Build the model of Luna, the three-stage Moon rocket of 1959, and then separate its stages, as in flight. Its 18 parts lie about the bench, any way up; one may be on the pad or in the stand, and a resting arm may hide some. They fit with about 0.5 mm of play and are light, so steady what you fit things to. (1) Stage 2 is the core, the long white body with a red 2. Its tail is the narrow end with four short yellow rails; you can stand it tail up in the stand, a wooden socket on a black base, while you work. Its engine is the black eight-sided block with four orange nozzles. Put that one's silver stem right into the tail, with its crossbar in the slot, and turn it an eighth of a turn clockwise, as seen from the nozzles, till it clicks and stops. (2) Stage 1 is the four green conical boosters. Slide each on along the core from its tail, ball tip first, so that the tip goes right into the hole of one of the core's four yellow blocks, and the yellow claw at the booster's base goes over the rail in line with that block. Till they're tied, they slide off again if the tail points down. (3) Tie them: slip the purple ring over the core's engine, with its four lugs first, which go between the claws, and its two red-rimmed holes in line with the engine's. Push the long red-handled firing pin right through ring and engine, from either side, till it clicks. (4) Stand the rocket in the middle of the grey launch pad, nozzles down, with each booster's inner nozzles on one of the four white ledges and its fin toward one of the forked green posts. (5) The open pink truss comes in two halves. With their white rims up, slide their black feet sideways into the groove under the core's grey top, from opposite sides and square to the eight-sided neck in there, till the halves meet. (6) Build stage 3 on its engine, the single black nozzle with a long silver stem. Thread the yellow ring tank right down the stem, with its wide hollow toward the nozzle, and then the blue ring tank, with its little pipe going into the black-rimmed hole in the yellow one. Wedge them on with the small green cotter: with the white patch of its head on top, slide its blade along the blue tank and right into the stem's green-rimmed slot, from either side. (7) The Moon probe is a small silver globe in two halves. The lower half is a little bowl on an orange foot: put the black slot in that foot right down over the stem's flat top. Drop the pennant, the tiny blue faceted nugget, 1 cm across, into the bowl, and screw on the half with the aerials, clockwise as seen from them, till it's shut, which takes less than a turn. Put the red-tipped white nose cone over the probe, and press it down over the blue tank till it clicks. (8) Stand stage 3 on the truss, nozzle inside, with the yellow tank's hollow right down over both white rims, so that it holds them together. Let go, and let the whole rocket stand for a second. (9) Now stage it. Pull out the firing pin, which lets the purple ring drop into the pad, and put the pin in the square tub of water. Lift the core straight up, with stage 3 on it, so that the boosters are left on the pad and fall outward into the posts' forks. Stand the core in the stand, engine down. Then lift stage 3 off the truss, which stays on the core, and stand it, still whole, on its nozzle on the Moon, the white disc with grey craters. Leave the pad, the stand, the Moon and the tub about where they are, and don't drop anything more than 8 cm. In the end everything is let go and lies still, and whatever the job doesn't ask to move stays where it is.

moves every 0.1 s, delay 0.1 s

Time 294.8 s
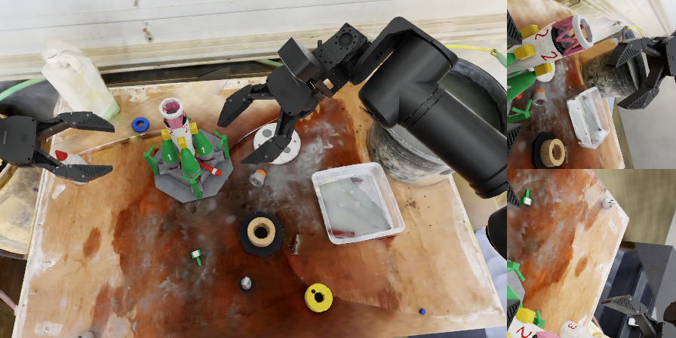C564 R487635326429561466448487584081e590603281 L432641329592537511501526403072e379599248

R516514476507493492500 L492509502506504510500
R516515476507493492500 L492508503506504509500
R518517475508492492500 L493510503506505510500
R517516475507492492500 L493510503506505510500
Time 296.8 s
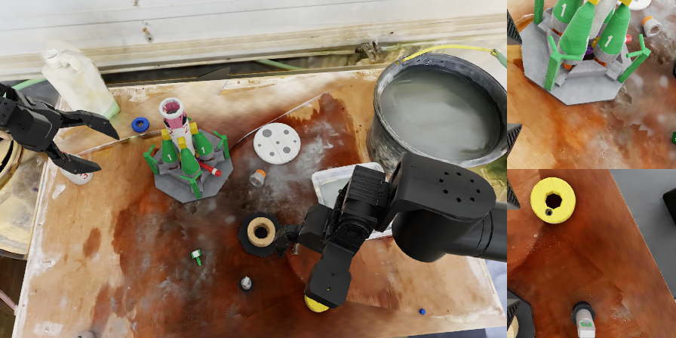C564 R522671280487598488408492539081e615599262 L420661338551586509444541428072e391593264

R510513481503495496500 L499505506504503506500
R510514482503495496500 L499504506504503505500
R515519481507493493500 L497508509505504508500
R517523471506492492500 L499508510506505509500
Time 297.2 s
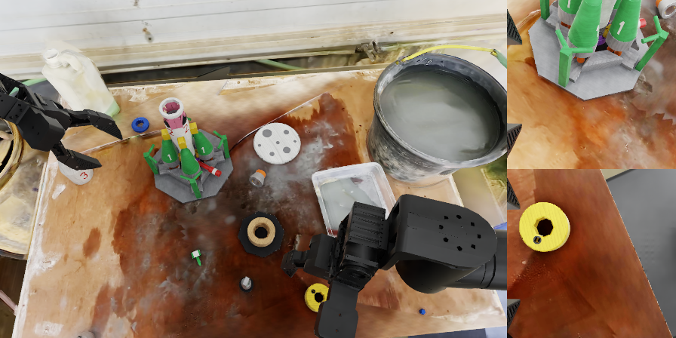C564 R528677273495600496405496530081e617600258 L419664341542590512436539434072e392590265

R509514480502495496500 L501509514508507511500
R503505490 L499512516509508513500
L502512518509509514500
L503511518509509514500
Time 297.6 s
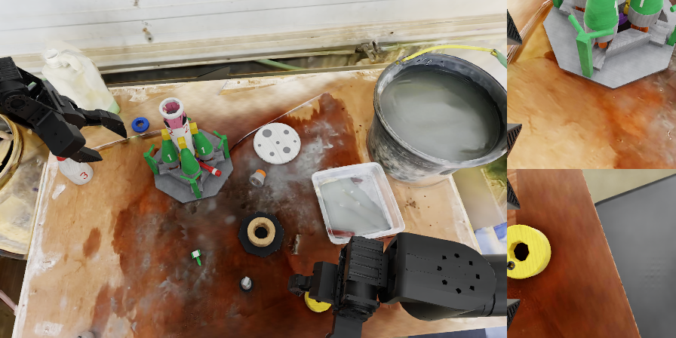C564 R531682267500600500403500524081e618602256 L417669347526595519423533445072e394588267

L505511520509508513500
L504512521509508513500
L505512522509509513500
L507512523509509513500
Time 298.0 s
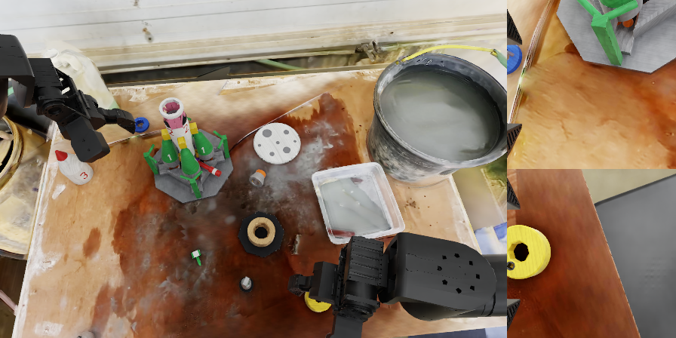C564 R531682267500600500403500524081e618602256 L417674356509595530412522458072e397586269

L508511524509508513500
L508510521508507511500
L507509515505505508500e513498507
L505508512504504506500e513498507
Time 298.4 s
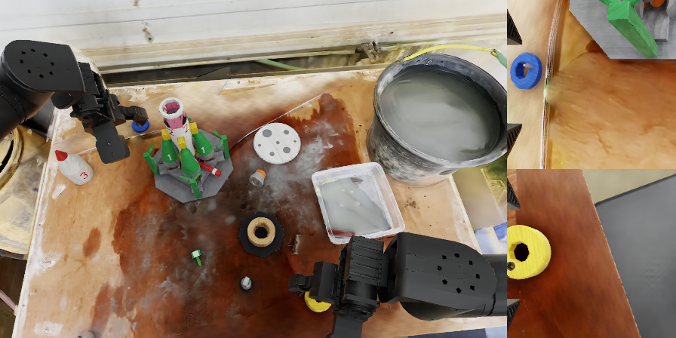C564 R531682267500600500403500524081e618602256 L419678366497591541405510470072e403586273

L503504512504503506500
L501503510503502505500
L503504507502502503500
L501504506502502503500
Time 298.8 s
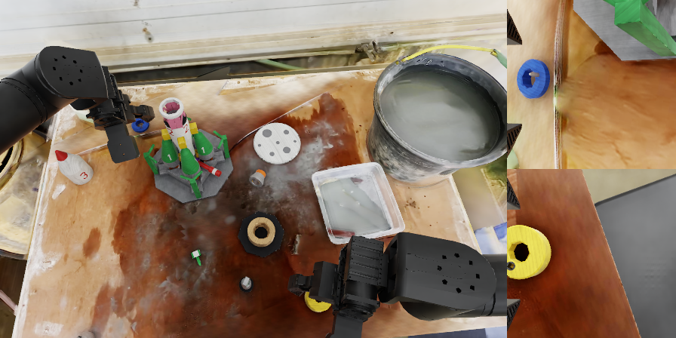C564 R531682267500600500403500524081e618602256 L421679371492589545404504474072e407585275

L501504505501502503500
Re500495503 L503504505501502502500
Re500495503 L502505505502501503500
L500504504
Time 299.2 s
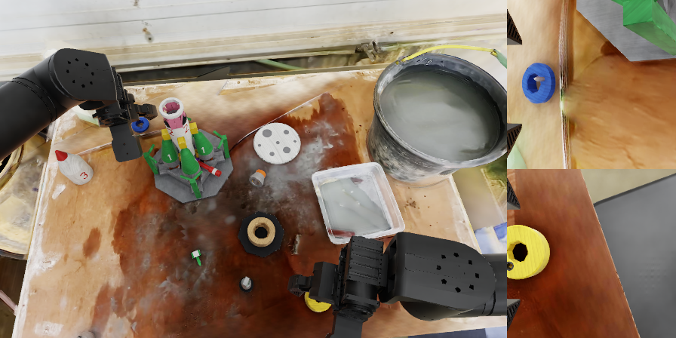C564 R531682267500600499403500525081e618601257 L422679374489587548403501476072e409586276

L501504501
L500502500
L500503498
L500503498
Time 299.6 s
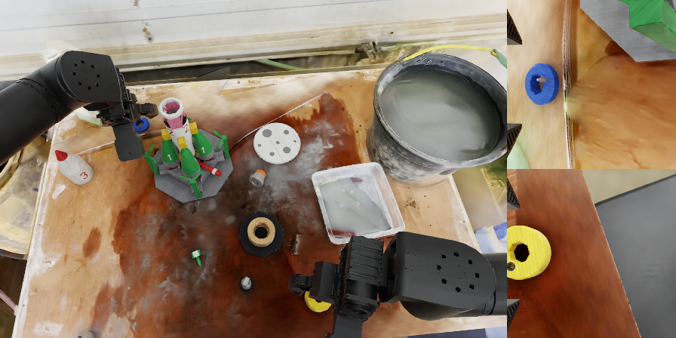C564 R531682267500600500403501525081e618601257 L422680375488586549403500476072e410587277

L499502499
L499502499
L499502499
hold
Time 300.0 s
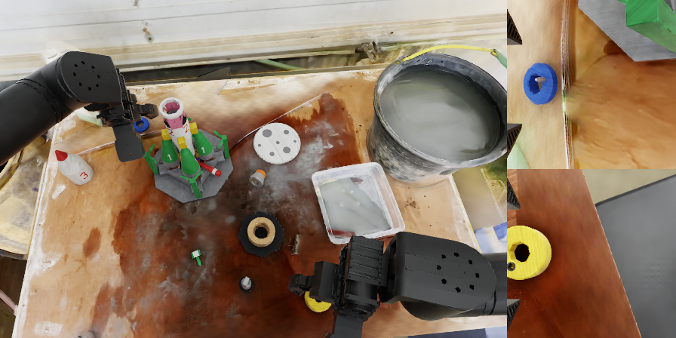C564 R531682267500600500403500525081e618601257 L422680375488587549403500476072e410587277

hold
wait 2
R500508500
R501514500500499500500
R503516500
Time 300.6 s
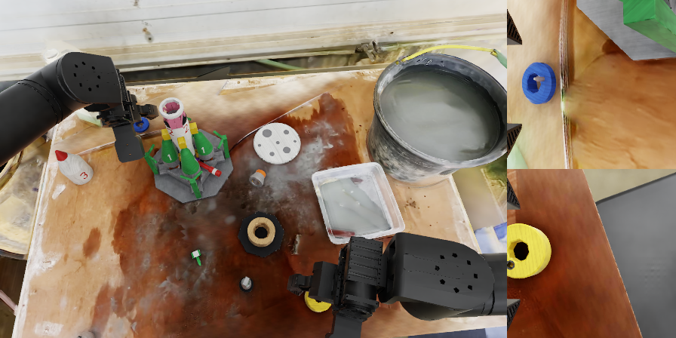C564 R531684268500600500403500524081e618601257 L422680375488587549403500476072e410587277

R502510500
R501509499
R500509500
R501509499
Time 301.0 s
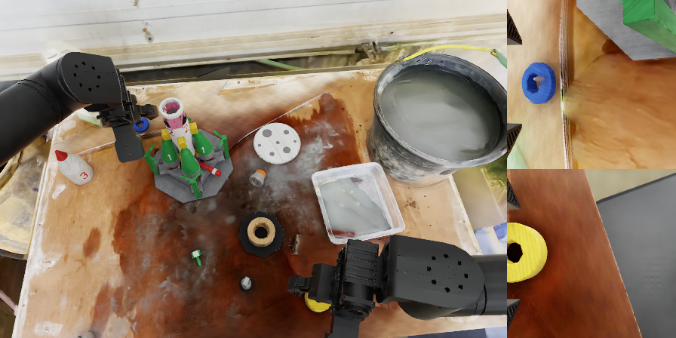C564 R532688268500600500403500524081e618602257 L422681374488587549403500476072e410587277

R501508500
R501509500
R501507500
R500505499
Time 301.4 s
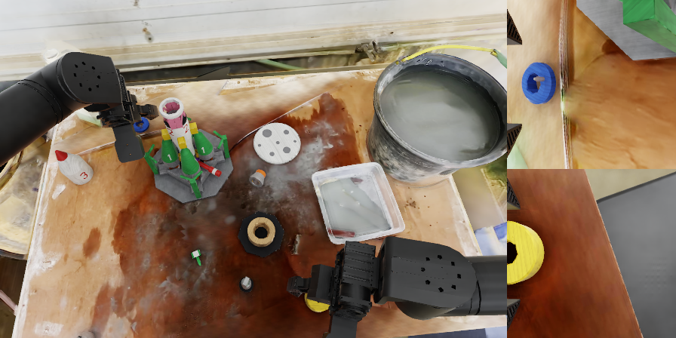C564 R532691268500600500403500524081e617603257 L422681374488587549403500476072e410587277

R500504500
R500503500501500500460
R501502500501500500460
R501501499500499500460
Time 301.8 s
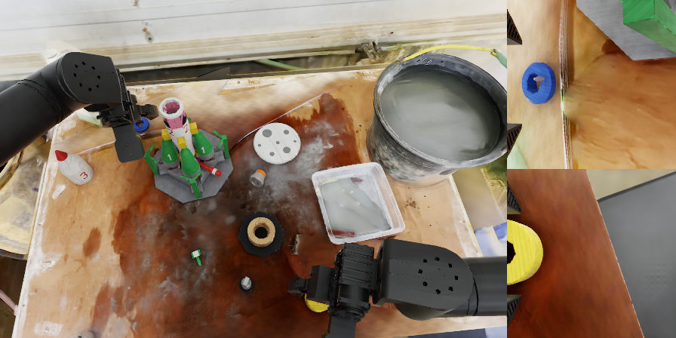C564 R532692268500600500403500524065e617604257 L422681374488587549403500476072e410587277

R500501500500500500460
R501500501500499500460
R501499501500499500460
R502499501500500500460
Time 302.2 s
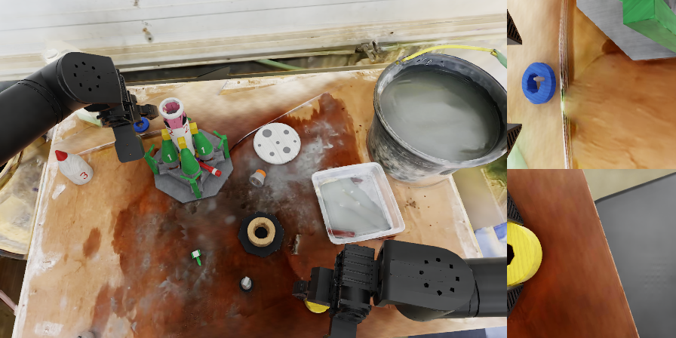C564 R532692267500600500403500523055e617603257 L422681374488587549403500476072e410587277

hold
hold
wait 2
R500487501
R500475501
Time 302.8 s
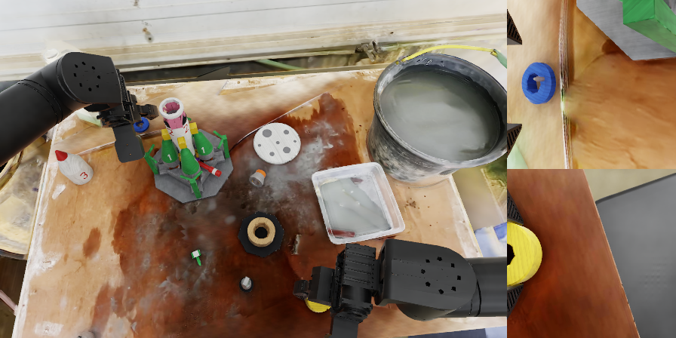C564 R532691267500600500403500523055e617603257 L422681374488587549403500476072e410587277

R489463508501498500490
R480457513501496500490
R466457519502494501490
R460460522502492501490
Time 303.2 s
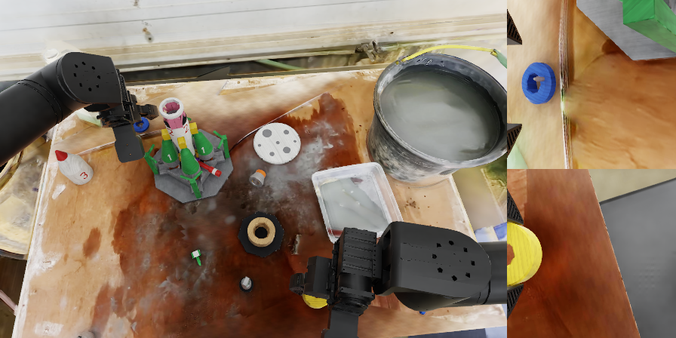C564 R527676269501600499402501520055e614600262 L422681374488587549403500476072e410587277

R460473520501492501490
R464484518501493501490
R466490515501493500490e467489531
R478493510501495500490e478484522
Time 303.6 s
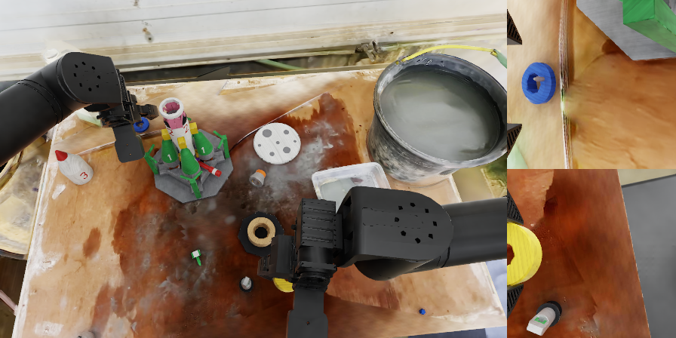C564 R512667275500600499400500509055e602600275 L422681374488587549403500476072e410587277

R481498510501496499490
R479502508500495499490
R478502507500495500490
R486502505500497500490e485487511
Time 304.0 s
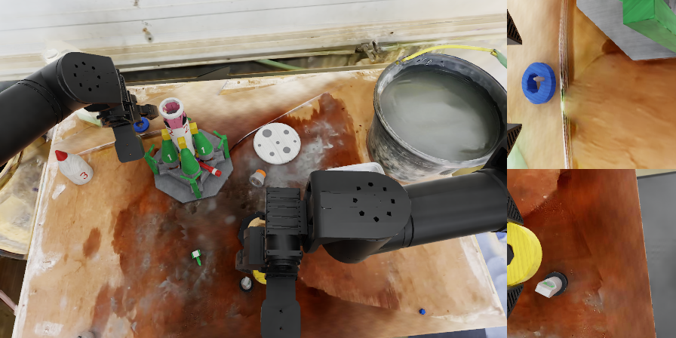C564 R503666279500600500400500502055e592596282 L422681374488587549403500476072e410587277

R488503503500497500490e487485510
R490502505501497499490
R490503503
R492503502500498500490
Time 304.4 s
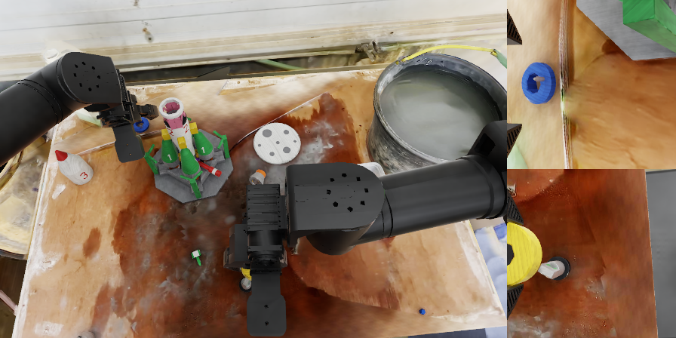C564 R498666280500600500400500498055e587593285 L422681374488587549403500476072e410587277

R493503502e491490505
R493503502500498500490e491488506
R494502504
R494502502500498499490
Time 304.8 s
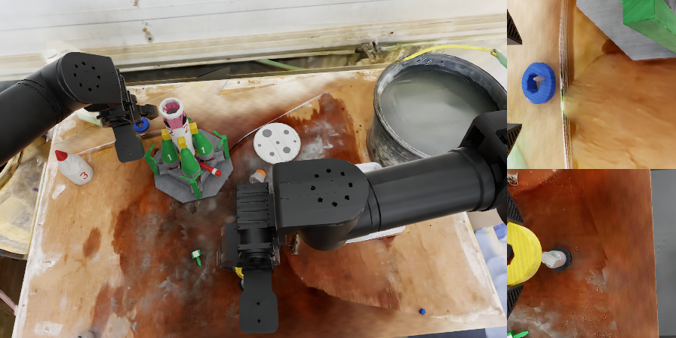C564 R495667281500600500400500496055e583590287 L422681374488587549403500476072e410587277

R496502500
hold
hold
hold
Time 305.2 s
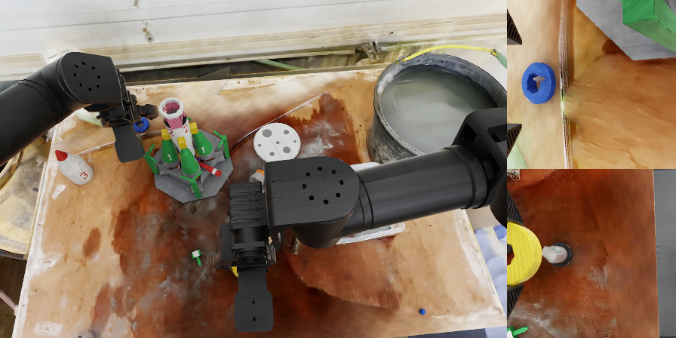C564 R493668281500600500400500494055e581590288 L422681374488587549403500476072e410587277

R500504493
R501506486
R501507483
R500506486500500499490
R499505489e495496502
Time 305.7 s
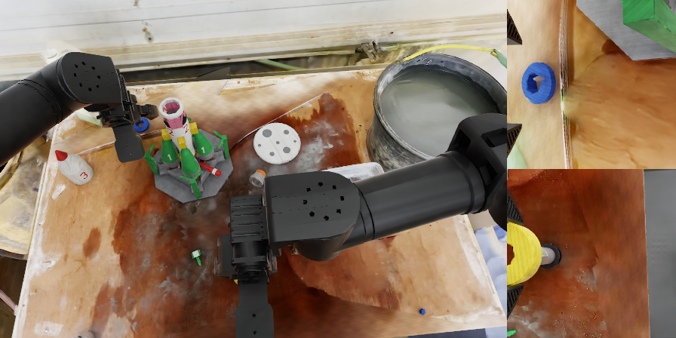C564 R494670277501600500400501495055e581591288 L422681374488587549403500476072e410587277

R500504490e496494502
R501501496
R500502498
R499503499
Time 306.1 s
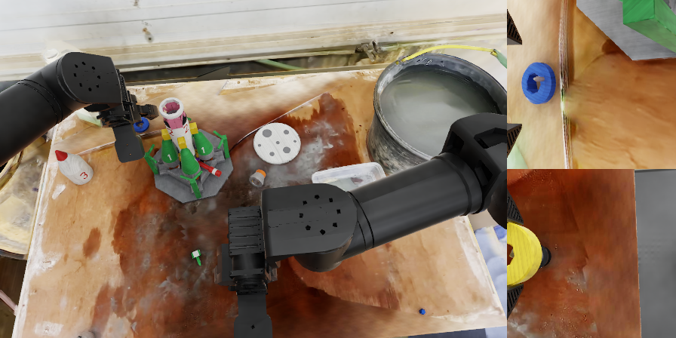C564 R494671274501600500400501495055e580590288 L422681374488587549403500476072e410587277

R500506499
R500508500
R500507500
R499504499
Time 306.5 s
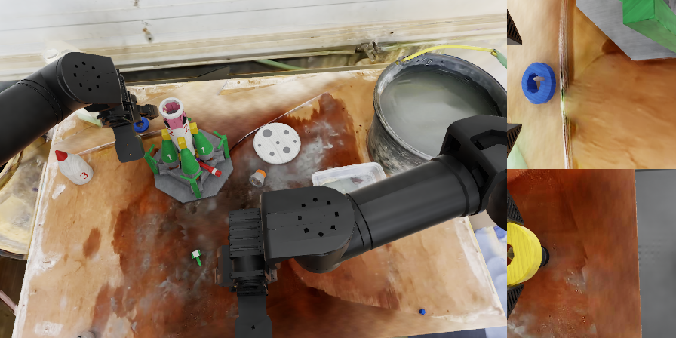C564 R494673274501600500400501495055e580591288 L422681374488587549403500476072e410587277

Re498496501
Re499496501
hold
hold
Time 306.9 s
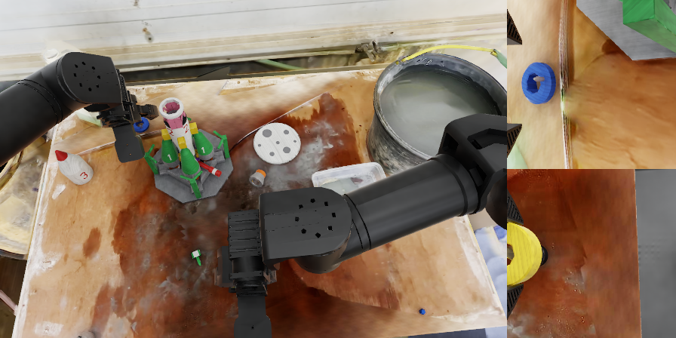C564 R494674274501600500400501495055e579590288 L422681374488587549403500476072e410587277

hold
R500500500501499500490
R500501501
R500506500
R500511500
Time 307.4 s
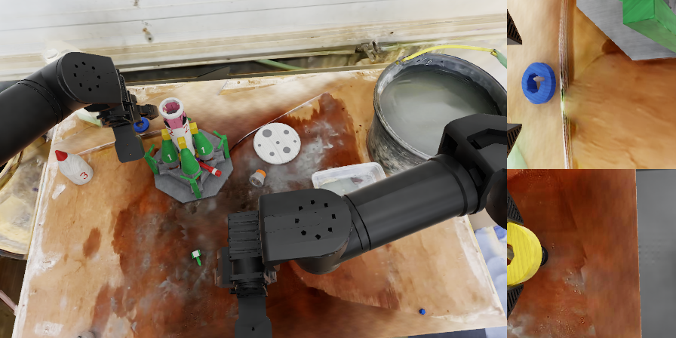C564 R494674274501600501400501494055e579591288 L422681374488587549403500476072e410587277

R500514500
R500515500
R500515499
R501515499
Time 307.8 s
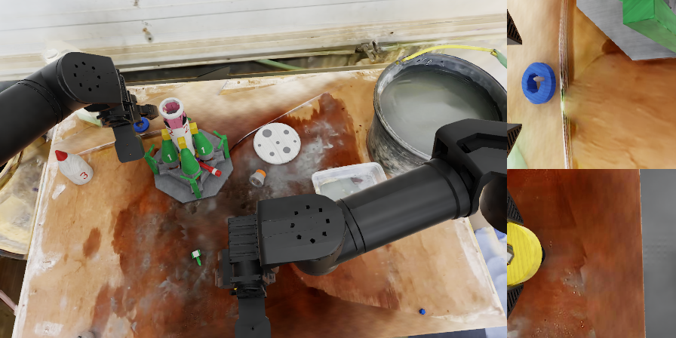C564 R494679274501600501400501494055e578592288 L422681374488587549403500476072e410587277

R501513500
R501511500
R500510500
R500506499
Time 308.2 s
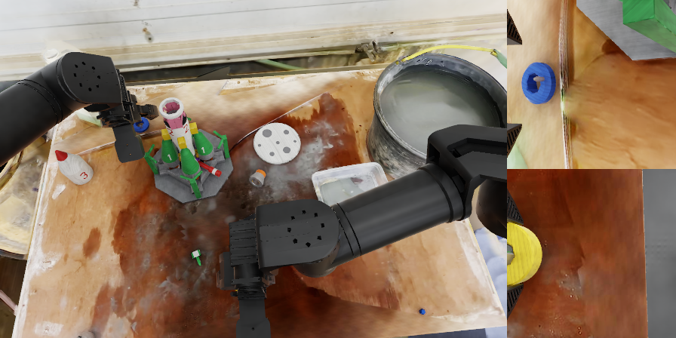C564 R494684274501600501400501494055e578594288 L422681374488587549403500476072e410587277

R500505499
R500507500
R500509500
R500508500
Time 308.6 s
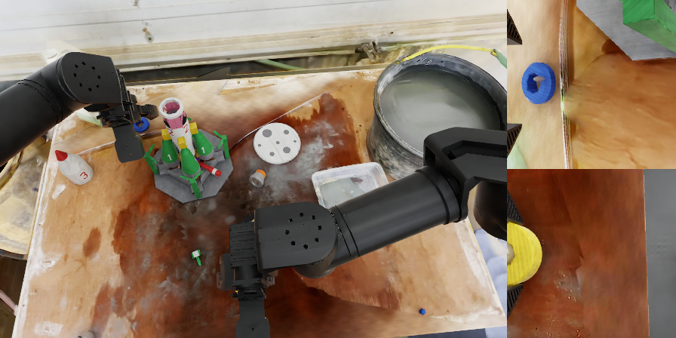C564 R494686274501600501400501494055e577595288 L422681374488587549403500476072e410587277

R500504500
hold
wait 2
R500502500
R500504499
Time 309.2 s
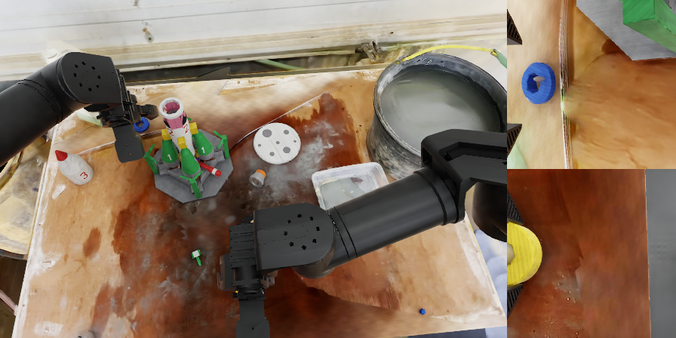C564 R494688274501600501400501494055e577596288 L422681374488587549403500476072e410587277

R500503499
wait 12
R500500500
hold
R500500500499500500518
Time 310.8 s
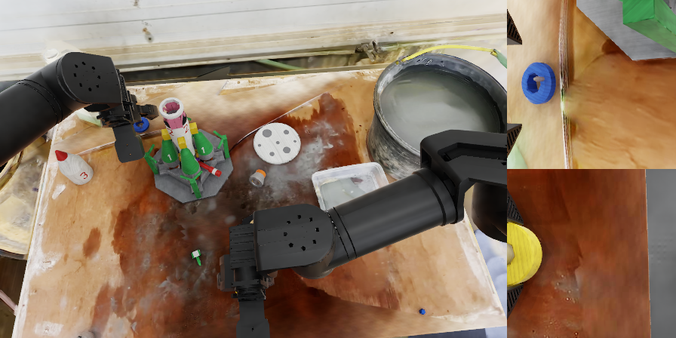C564 R494688274501600501400501494055e577596288 L422681374488587549403500476072e410587277

R500500500499500500518
R500500500500500500515
R500499500500500500507
hold
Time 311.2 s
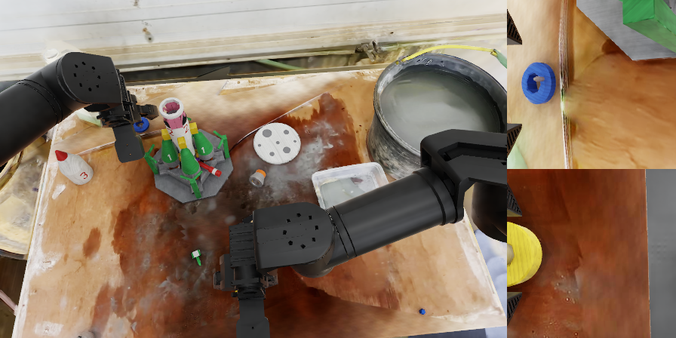C564 R494688274501600501400501494070e577596288 L422681374488587549403500476072e410587277

hold
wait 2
L500509504
L499518509
L499515505
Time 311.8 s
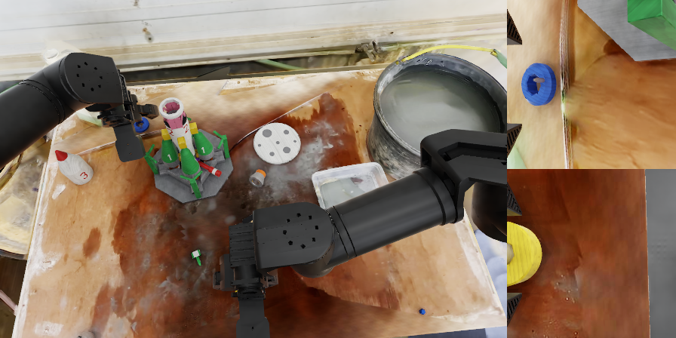C564 R494688274501600500400501494071e577596288 L422683376489587549403501477072e412588277

R500492500 L497512503500498501500
R500486500 L497512505
R499485502 L500513504
R500491502 L498508502
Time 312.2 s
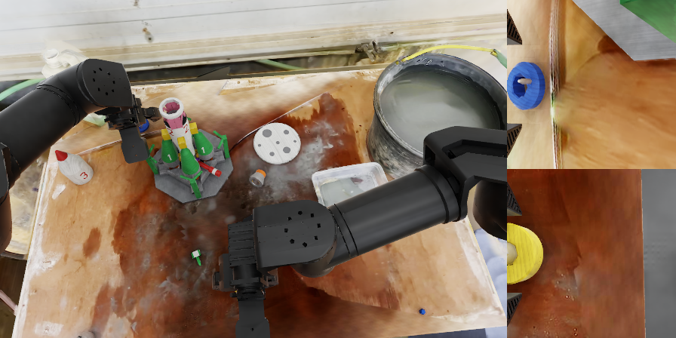C564 R494685273501600500400501493071e577595288 L422688378488587549403500475072e417593279

R500493501 L498503501
R501492501
R500492501 L501501500
R500493502
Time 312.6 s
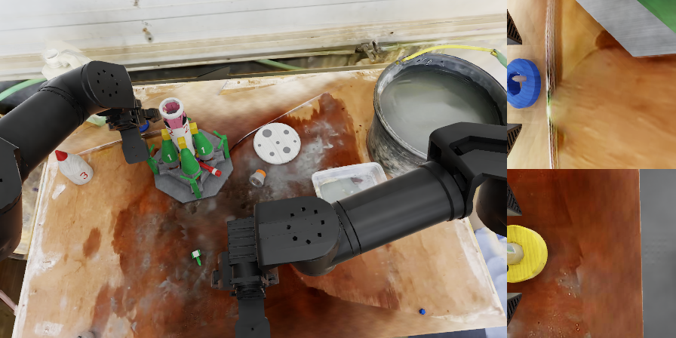C564 R494681274501600500400501493071e578593288 L421689378487587549403500475072e419594280

R500493501 L500502500
R500493501
R500494501
R501497501 L501500500500500500460
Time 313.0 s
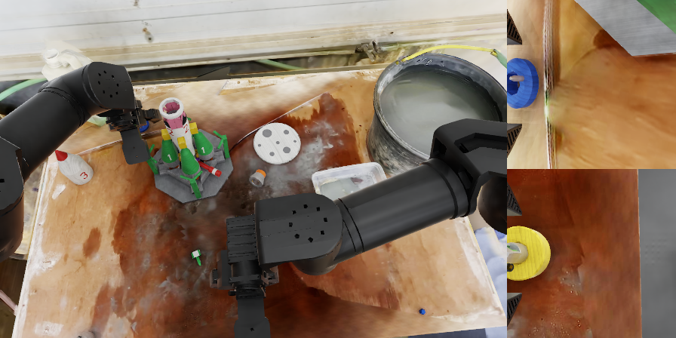C564 R493678273501600500400501493071e578592288 L421690378487587548403500475072e420594280

L501500501500500500460
L500500500500500500460
L500501500500500500460
L500500500500500500460
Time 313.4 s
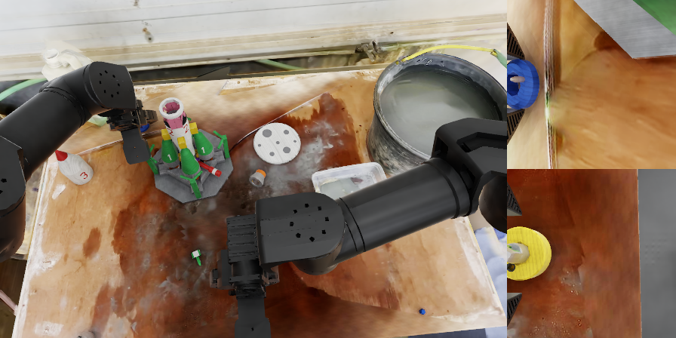C564 R493678274501600500400501493071e579592288 L421690378487586549403500475045e420594280

L499500500500500500460
L500500500500500500460
L500500500
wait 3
R499479506503501508492 L500488500
R498458511505502515492 L500475500
R498452515506502518493 L501463489497500496490
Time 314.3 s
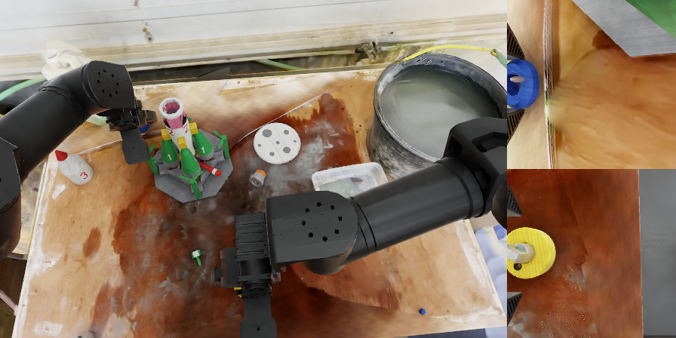C564 R493673275494600502400494494068e583590287 L421688378487587548403499475045e418592279

R499457514506502518500 L503459477495499493490
R500463513506504517500 L504458468493499491490
R500466513506504517500 L510459463491500488490
R500474511506504515500e532504473 L510465468491499488490
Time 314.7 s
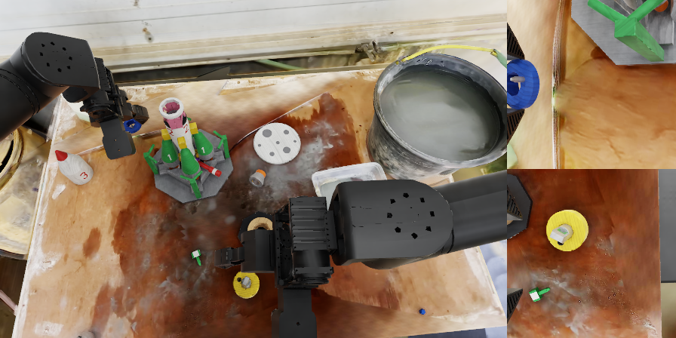C564 R492656280469594510405469497063e601586278 L423673366496592539404507473045e406583275

R501480510505504512500e526506476 L508471474492499490490
R500485505503503511500 L508476477493499491490
R500486507504504512500 L507477477493498491490
R501487508505505513500 L509478474491498490490e491490493
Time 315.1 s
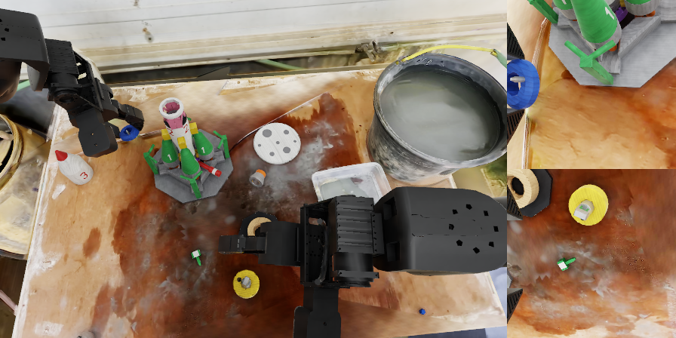C564 R492647284452586519412452499063e612587269 L427663354510596527406519470045e399578270

R502491506503504510500 L507482480493499491490e494491495
R502494506503505510500 L505484481493499492490
R500494508505506513500 L508483475491498489490
R502499503503504509500 L506487483494498492490
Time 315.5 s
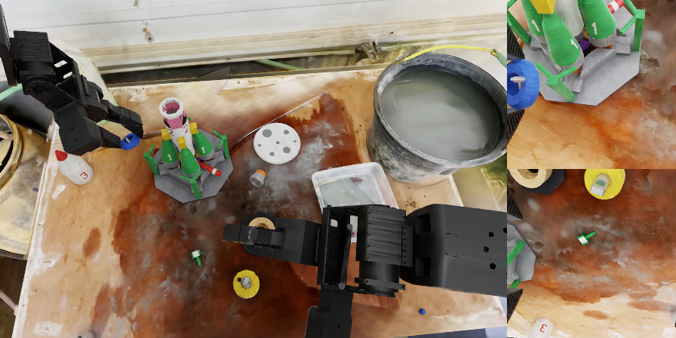C564 R492642288439575528423437501063e619588260 L432656343525596516411529466045e396576268

R503503503503504509500 L506488482493498492490
R501502507506506513500 L514485475490499488490
R502505502502505508500 L506491485493499492490
R502512500502505508500 L505495485493499493490
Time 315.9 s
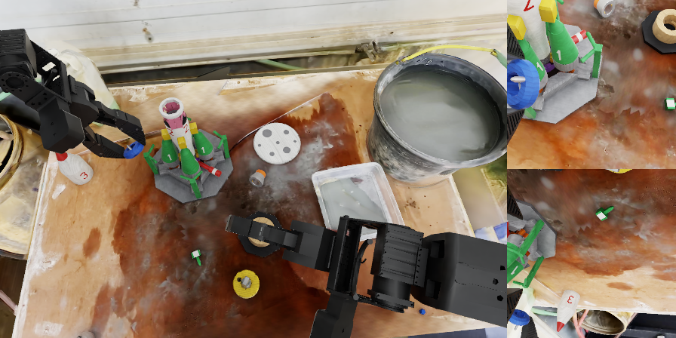C564 R492642291431562537434425502063e623591252 L437650335539592506416538460045e393577266

R500512506506507513500 L513490477490498489490
R503516499501505507500 L515490473488498486490
R503512496 L515492473488498486490
R500502499 L516495474488498487490
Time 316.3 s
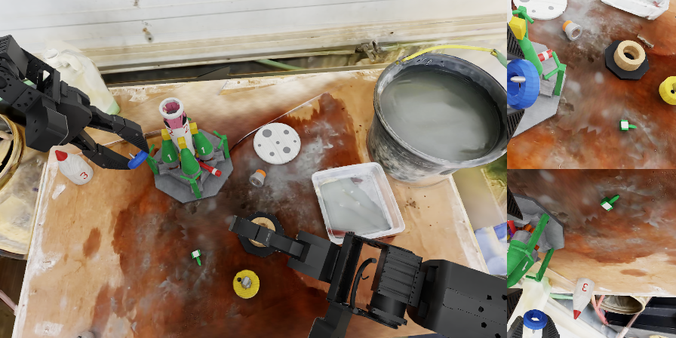C564 R492645293427552545443418502063e625594249 L443646326555584495425546453045e391579264

L517495474488499487490
L519496475488499486490
L519497476488499486490
L519499476488499486490
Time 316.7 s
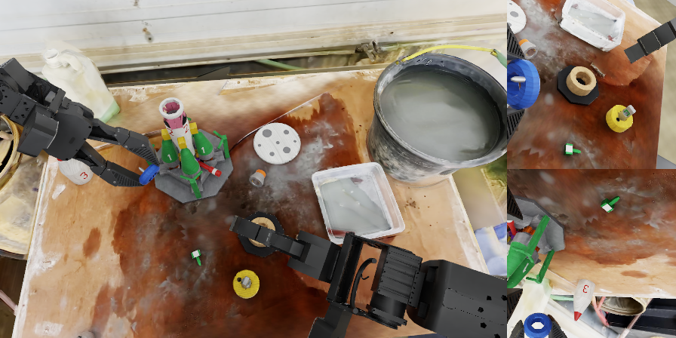C564 R493645293427552545443418503063e625594249 L451642316571568484437552443045e388584262

L520500477488499486490
L520502478487498486490
L521503478488499486490
L522504479488499486490
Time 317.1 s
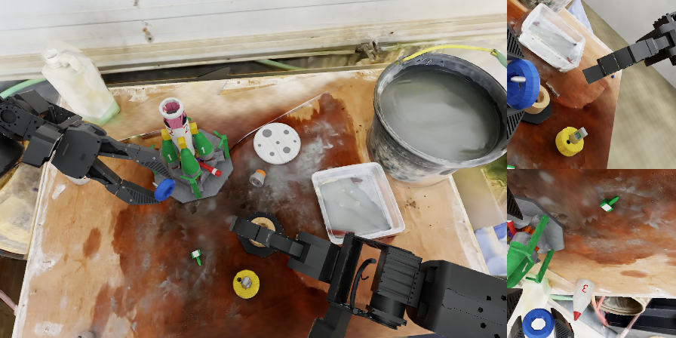C564 R492645293427552545443418503063e625594249 L460642308584548476450554433045e388591261

L524505480488499486490
L527507482488499485490
L528509483488499485490
L527513485488499486490
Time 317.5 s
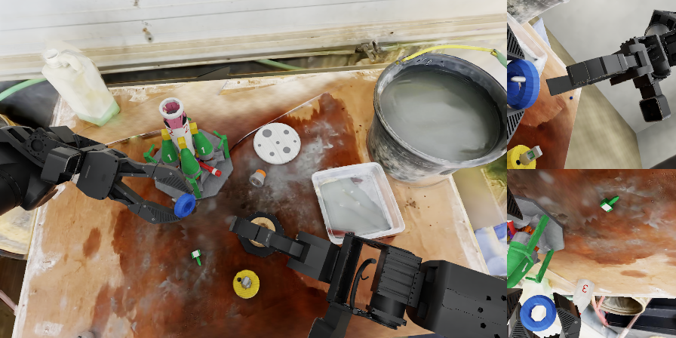C564 R492645293427552545443418503063e625594249 L470643301593524471463552423045e390601261

L525513488490499488490
L518511491493500492490
L514510496495500494490
L513509498496500494490
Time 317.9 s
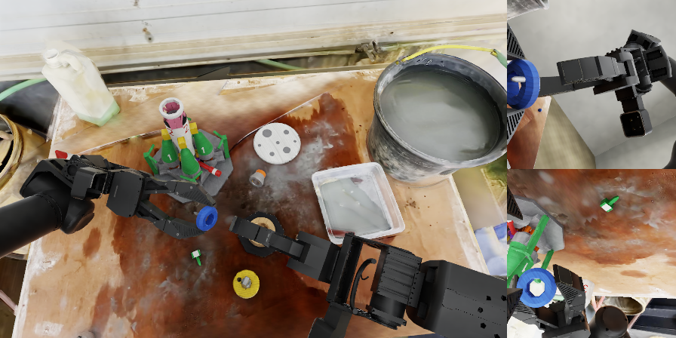C564 R492645293427552545443418503063e625594249 L479648297595505471472548417045e396612262

L513509497496500495490
L510507498497500497490
L507505499498500497490
L506504500499500497490e505514494
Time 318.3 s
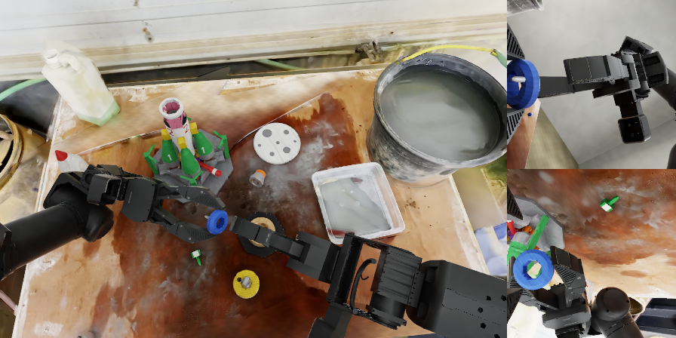C564 R492645293427552545443418503063e625594249 L484651296596498471475545415045e401618262

L506504500498500498490e504514494
L506502501498499497490
L506503500498499497490
L505503499
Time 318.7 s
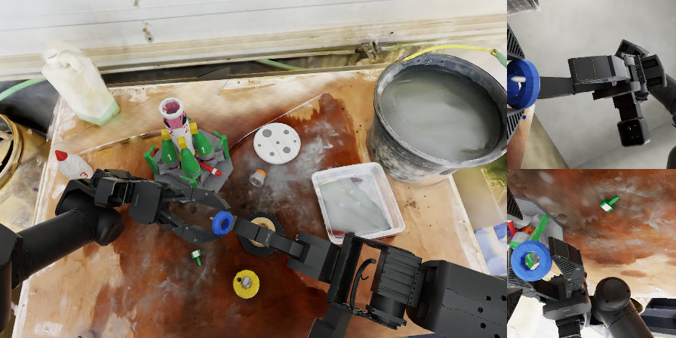C564 R492645293427552545443418503063e625594249 L486652296595493471477544413045e403623260

L502501500
Re501503496
Re501503496
hold
